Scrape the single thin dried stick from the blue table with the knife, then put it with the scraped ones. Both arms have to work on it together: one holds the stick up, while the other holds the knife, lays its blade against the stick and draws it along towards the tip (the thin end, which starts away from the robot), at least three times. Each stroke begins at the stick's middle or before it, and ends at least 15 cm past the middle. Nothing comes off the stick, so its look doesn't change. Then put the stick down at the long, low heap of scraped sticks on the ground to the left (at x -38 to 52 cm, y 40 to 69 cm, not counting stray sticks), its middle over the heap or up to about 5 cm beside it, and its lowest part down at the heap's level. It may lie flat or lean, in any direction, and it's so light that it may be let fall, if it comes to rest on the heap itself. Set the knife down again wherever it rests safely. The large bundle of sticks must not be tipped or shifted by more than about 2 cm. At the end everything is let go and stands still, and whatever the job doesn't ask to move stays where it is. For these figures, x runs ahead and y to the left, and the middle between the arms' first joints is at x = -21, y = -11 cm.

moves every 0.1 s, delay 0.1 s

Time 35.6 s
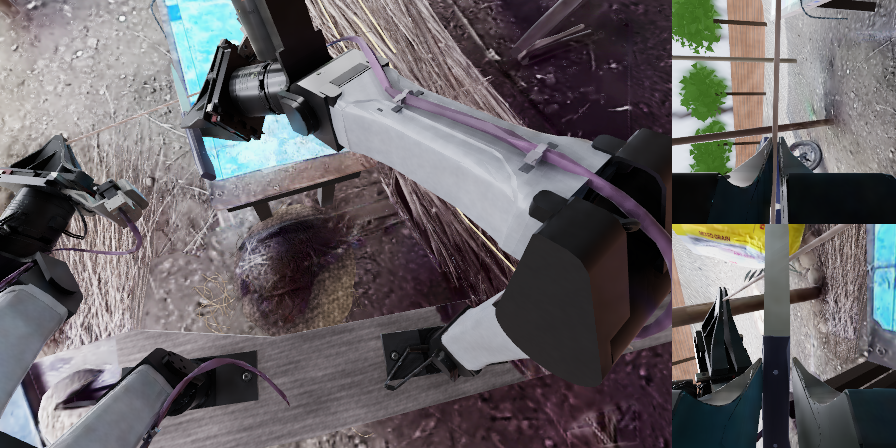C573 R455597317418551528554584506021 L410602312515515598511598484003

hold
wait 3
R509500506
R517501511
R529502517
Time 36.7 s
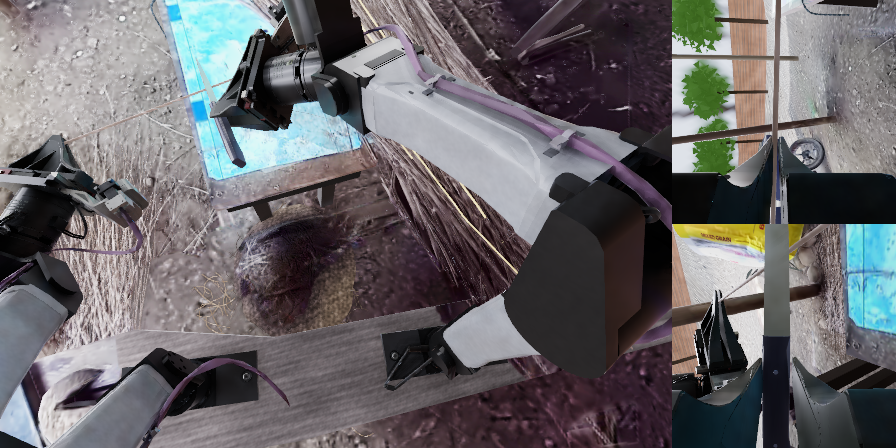C573 R469598324418551526553585503021 L410602312514515598509598484003

R541502527504500499490
R541501529504500499490
R541501531504500499490
R540500532505500499490
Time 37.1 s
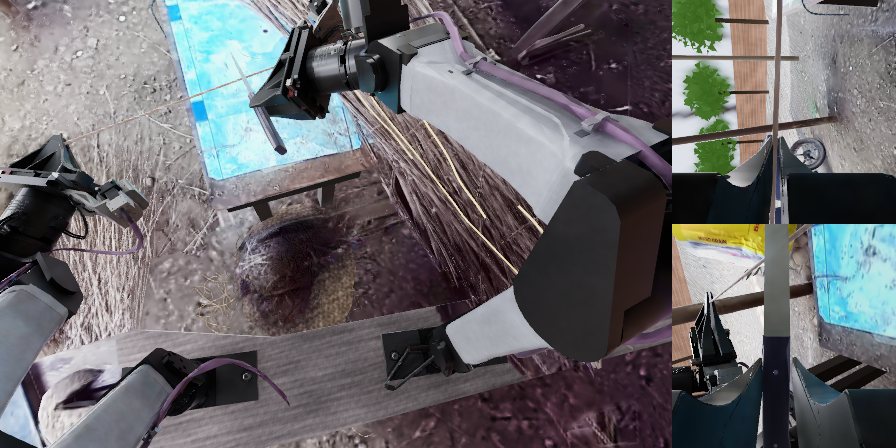C573 R482598330418551526553585502021 L410602312514515598509598484003

R539503534505499499490
R539504534505499499490
R538504534505499499490
R539504534505499499490
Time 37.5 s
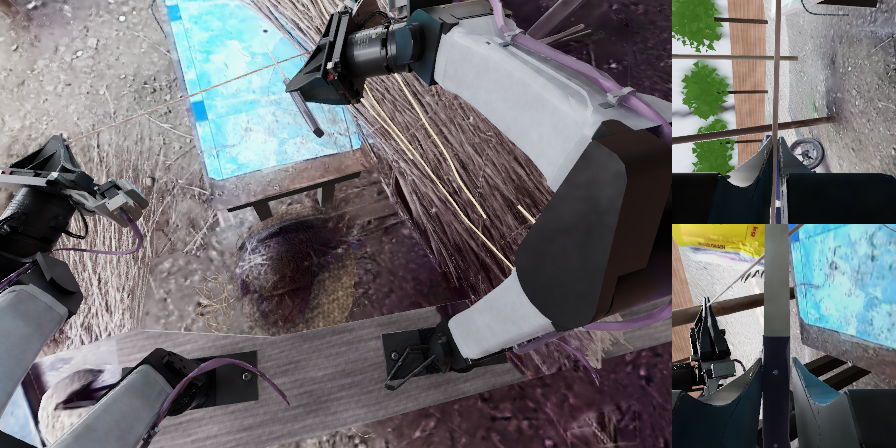C573 R493599336418551525553585502021 L410602312514515598510598484003

R540504535506499499490
R539504534506499499490
R532500529506499499490
R523496525507499499490
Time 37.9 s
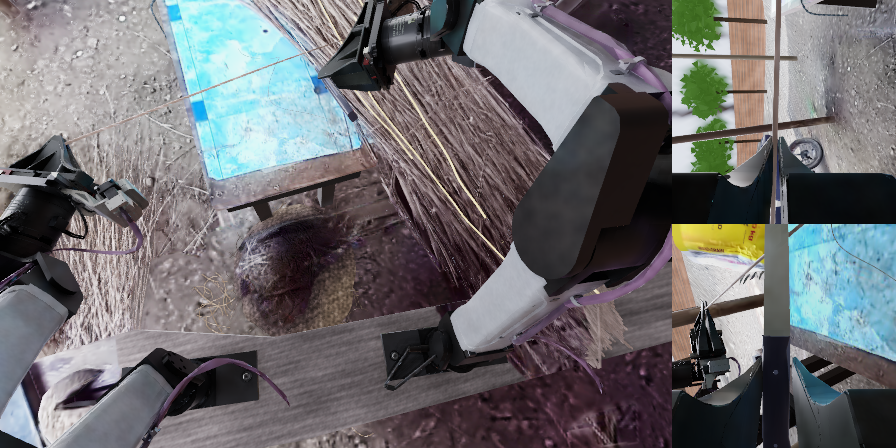C573 R504599343417550525552585501021 L410602312514515598510598484003

R508483519507499499490
R496471515506500499490
R482473507506500499490
R471480499506500499490
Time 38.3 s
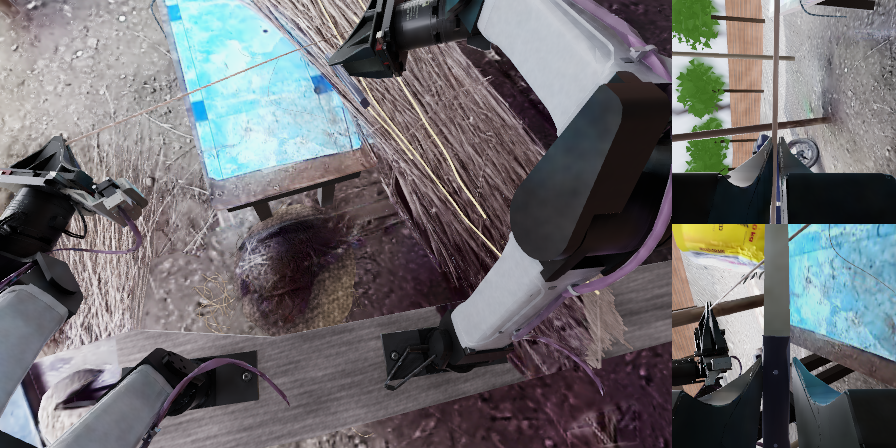C573 R503594344417551525553585504021 L410603312514515598513598483003

R464485491504501499490
R464486486503502500490
R467486485503503500490
R468487485503504500490
